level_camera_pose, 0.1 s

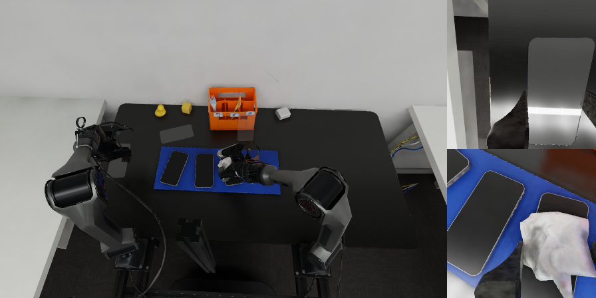R 30 888 422, -25 85 47, 90 1 45, 84. L -404 846 435, -1 99 15, 100 1 0, 68. Camera 921, 0 87 49, 100 0 0
R508722355475585547590501545084 L399711359499599515600501500068

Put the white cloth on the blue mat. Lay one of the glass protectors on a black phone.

R510724349477586546590500544080 L399711359499599515600501500064
